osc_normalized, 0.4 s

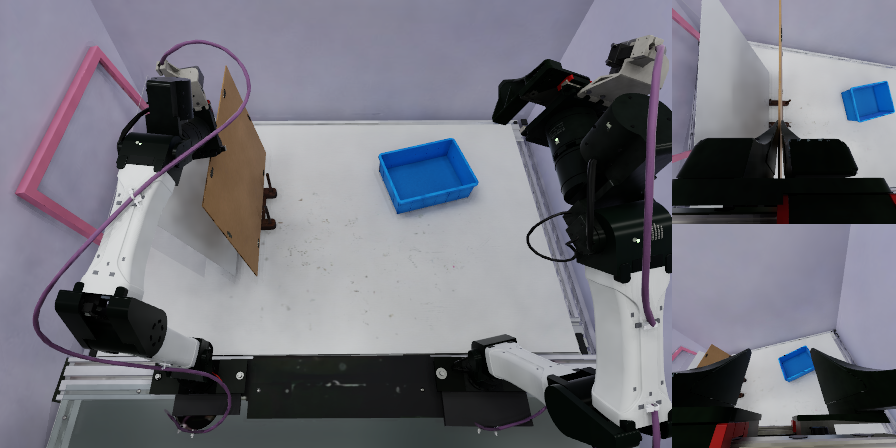R 291 -278 541, 100 -5 2, -4 -95 -30, 93. L 408 252 318, 82 -6 -58, 4 -99 16, 3. Camera -161 11 946, 51 0 -86, -1 -100 0

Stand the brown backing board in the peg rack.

[0.000, 0.000, 0.000, 0.000, 0.000, 0.000, -1.00, -0.001, -0.007, -0.079, -0.004, 0.006, -0.004, 1.00]
